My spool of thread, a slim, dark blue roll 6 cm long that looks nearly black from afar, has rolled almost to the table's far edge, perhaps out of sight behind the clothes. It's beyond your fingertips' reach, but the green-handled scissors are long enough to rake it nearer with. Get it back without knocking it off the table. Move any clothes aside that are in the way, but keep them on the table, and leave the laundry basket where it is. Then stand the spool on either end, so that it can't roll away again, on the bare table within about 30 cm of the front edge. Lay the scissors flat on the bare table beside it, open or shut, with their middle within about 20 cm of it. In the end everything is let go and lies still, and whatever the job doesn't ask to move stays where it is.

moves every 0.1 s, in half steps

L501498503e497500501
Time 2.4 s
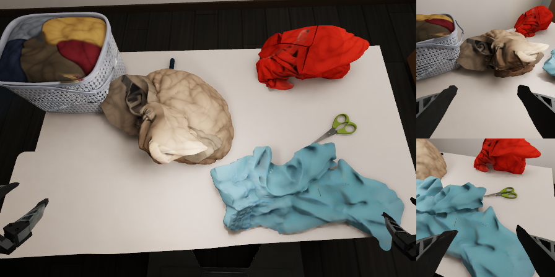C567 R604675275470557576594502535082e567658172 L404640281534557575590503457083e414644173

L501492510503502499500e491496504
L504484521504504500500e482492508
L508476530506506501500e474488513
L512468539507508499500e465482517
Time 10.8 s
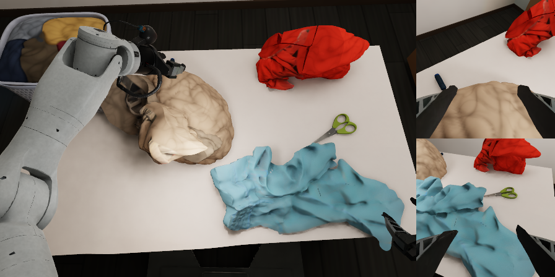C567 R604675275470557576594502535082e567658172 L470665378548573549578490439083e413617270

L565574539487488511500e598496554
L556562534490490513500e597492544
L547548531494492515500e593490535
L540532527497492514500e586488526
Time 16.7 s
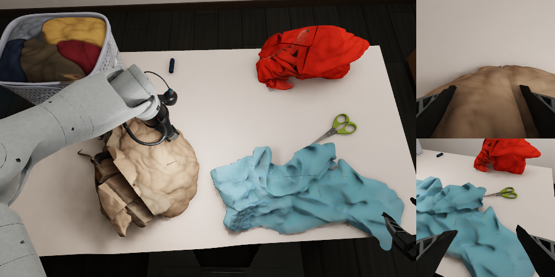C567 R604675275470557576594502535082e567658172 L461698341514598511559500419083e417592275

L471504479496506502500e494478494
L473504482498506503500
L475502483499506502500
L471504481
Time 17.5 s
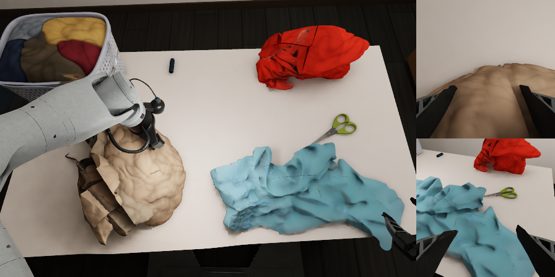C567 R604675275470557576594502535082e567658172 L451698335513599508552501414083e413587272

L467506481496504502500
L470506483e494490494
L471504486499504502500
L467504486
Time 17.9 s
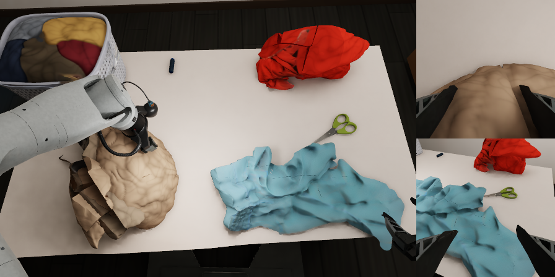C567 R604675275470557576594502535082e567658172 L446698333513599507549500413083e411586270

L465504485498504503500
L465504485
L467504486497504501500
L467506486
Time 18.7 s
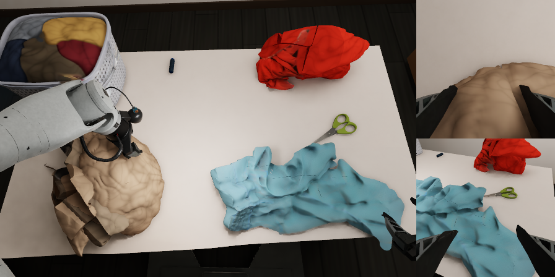C567 R604675275470557576594502535082e567658172 L435698329511599506544501410083e407584266

L464504486496504502500
L465504485
L465504489499502502500
L465504489499504502500
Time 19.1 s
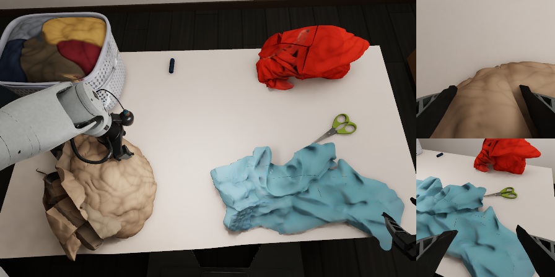C567 R604675275470557576594502535082e567658172 L429699328511599505541500409083e405584265

L466504487
L467504488499502502500
L487494495
L504486500
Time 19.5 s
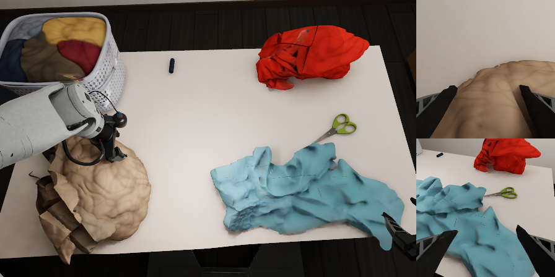C567 R604675275470557576594502535082e567658172 L425698327510599504540500408083e404583263

L518480505
L522478506501500498500
L524478507
L523478508
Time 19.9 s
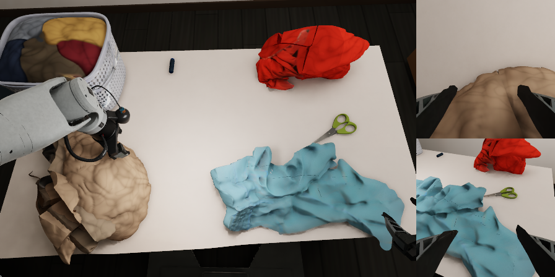C567 R604675275470557576594502535082e567658172 L429694328510599505540500409083e404581263

L515484506
L511482501500500496460
L509476500500498496460
L508470502501498498463
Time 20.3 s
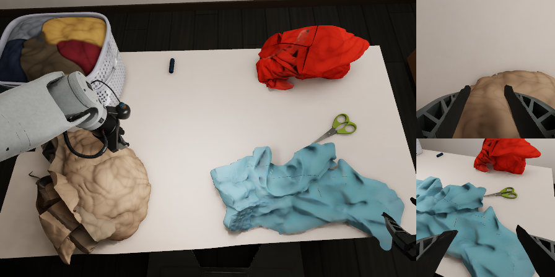C567 R604675275470557576594502535082e567658172 L431690329511599505541500409043e404579263

L510470503501498498483
L510470503501498498494
L508470502499498497500
L509480500
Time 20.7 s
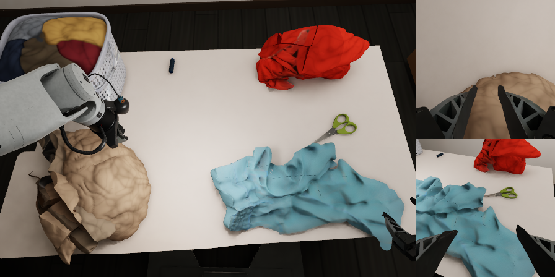C567 R604675275470557576594502535082e567658172 L432685329512599505542500409032e404577261

L506480501501498498500
L504476500e489496487
L506470501502498497500
L508470502
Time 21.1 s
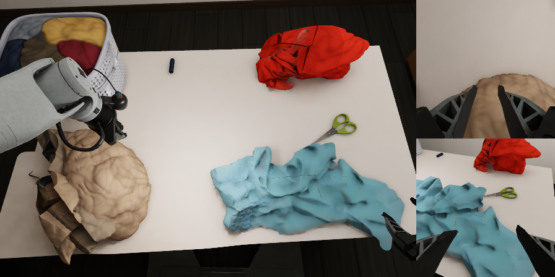C567 R604675275470557576594502535082e567658172 L433679330513599506544500410032e403576259

L506470501501496498500
L508468502
L506478501
L506480501500498496500
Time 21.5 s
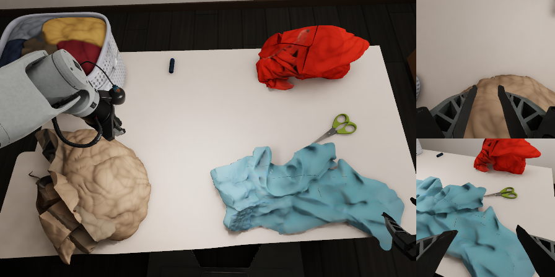C567 R604675275470557576594502535082e567658172 L434674330513599507545500411032e402573258

L505476499
L506470501
L506468501501498498500
L506470501
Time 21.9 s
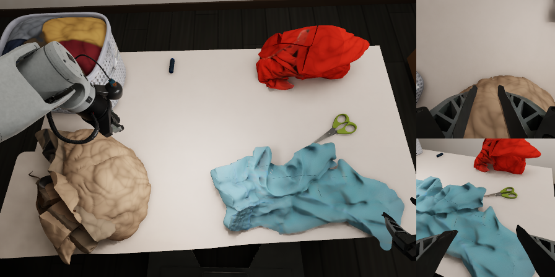C567 R604675275470557576594502535082e567658172 L434669330514599507547500412032e402572256

L508470502501498498500
L506480501
L504490500
L504498498
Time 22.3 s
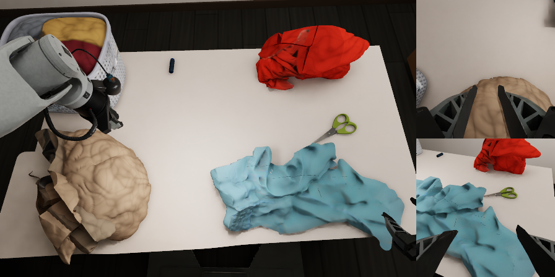C567 R604675275470557576594502535082e567658172 L435665331515599508548500412032e402570256

hold
hold
R498502508499496497500e504502505
R491510527502486488500e516506516
R482520556503472474500e531510534
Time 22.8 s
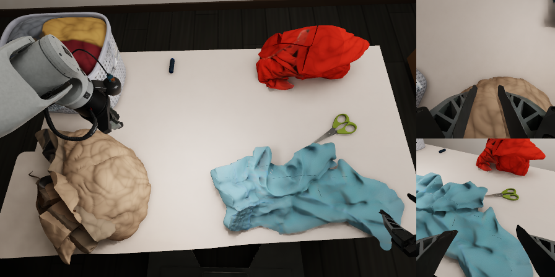C567 R603677278469559575591495541082e569658175 L435665331515599508547500412032e402570256

R473526579505462464500e547512550
R464526595506450453500e558510563
R460530602505440443500e566504574
R462530603505434434500e571496582
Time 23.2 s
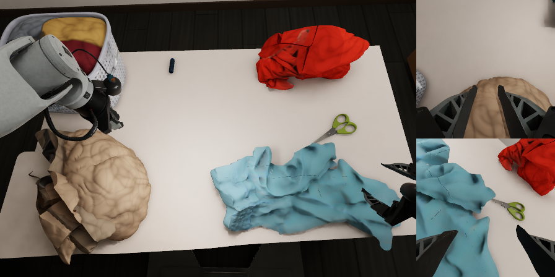C567 R597683294467568566567467567082e579660186 L435665330515599508547500412032e402570256

R471528596506430430500e570488584
R482526584503430426500e568478583
R499524571500432424500e565470576
R512520555495436428500e558464568
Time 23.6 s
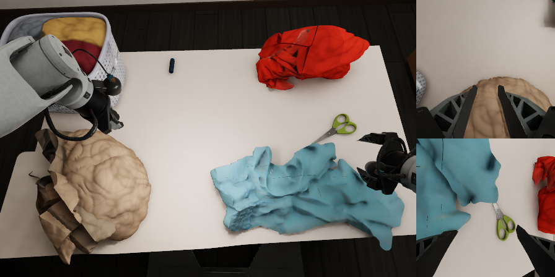C567 R595689313482584551493447584082e595655203 L435665330515599508547500412032e402570256

R526516543493444436500e550462558
R533510530494456446500e540466543
R533506519493468459500e527472529
R520502509495480476500e517482519
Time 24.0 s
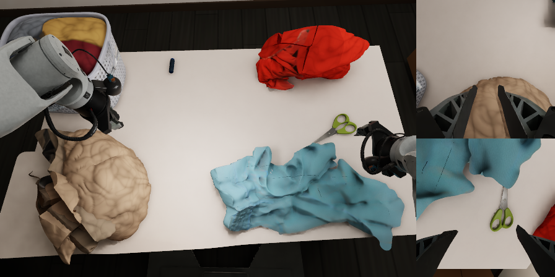C567 R601691318498590544451461578082e602649212 L435665330515599508547500412032e402570256

R509500505499494490500e507492508
hold
hold
hold
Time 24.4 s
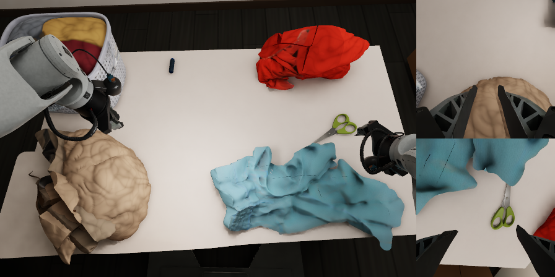C567 R602691318500590544449462578082e603648212 L435665330515599508547500412032e402570256

hold
R497506510494500499483
R494512519488500498483
R493514524488500498490e518472549
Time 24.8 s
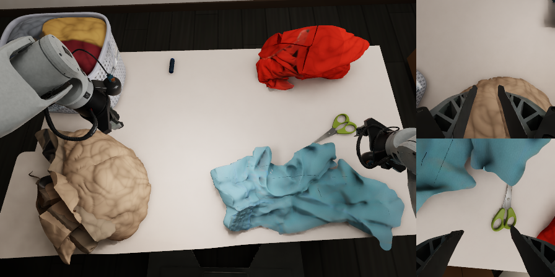C567 R601693321501592539449467579067e603647218 L435665330515599508547500412032e402570256

R491514525487502499500e521468549
R497512517486500497500
R493512521488500498500
R491514525488500498500e499482550
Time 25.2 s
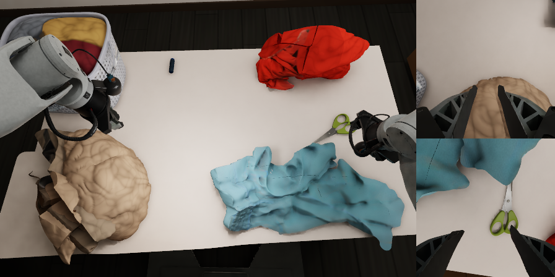C567 R600696325503595530449476582066e604643227 L435665330515599508547500412032e402570256

R488516525487500499500e501476551
R496514523486502497500
R494512519488502498500
R488512521489500499500e491482543
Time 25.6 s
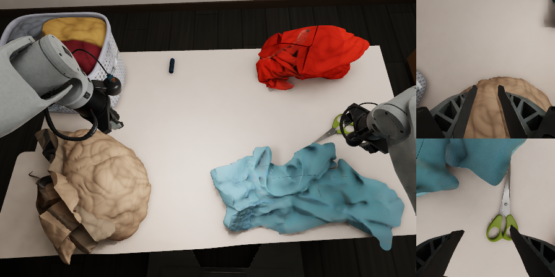C567 R598699329505598521449484585066e602641237 L435665330515599508547500412032e402570256

R493514521488500498500e493474549
R497514521486502497500
R493512521487502499500
R491510520489500499500e485478542
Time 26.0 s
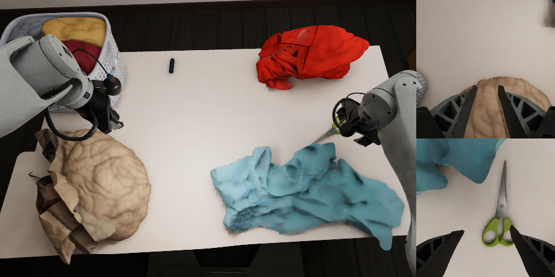C567 R597701333506599513450492586066e599638246 L435665330515599508547500412032e402570256

R495506513494500499500e498474529
R500508509
R498512508496502500500
R492512509
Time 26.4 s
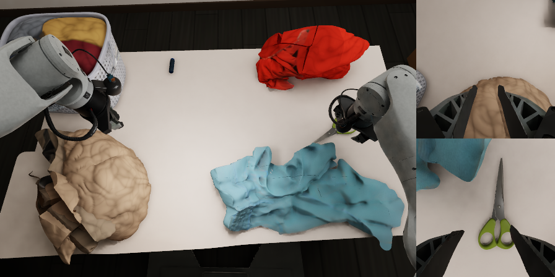C567 R596703336507599509450496587066e597634251 L435665330515599508547500412032e402570256

R492510509e499480518
R496510507498500499500e503476515
R502508504
R495506504496500500500
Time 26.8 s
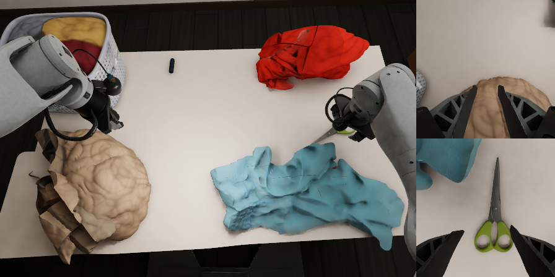C567 R595705337508599508450497587066e597632254 L435665330515599508547500412032e402570256

R493508505
R494506506
R497506505e501482510
R494506506e503478511
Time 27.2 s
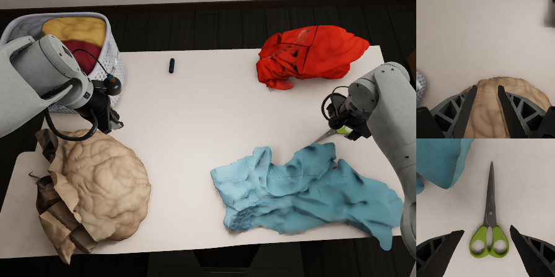C567 R593706338506600507450497586066e596631256 L435665330515599508547500412032e402570256

R503504502
R501506503498500499500
R498506503
R494506506497500501500
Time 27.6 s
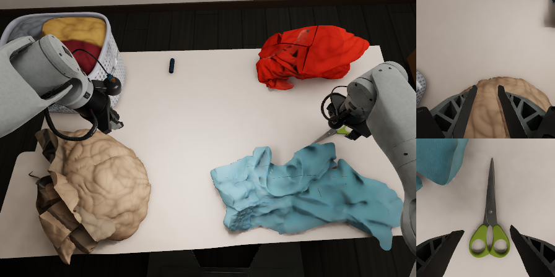C567 R594707339507600506450499587066e595629257 L435665330515599508547500412032e402570256

R495506504e494486515
R495506504e498484512
R501504503
R501504503498500499500
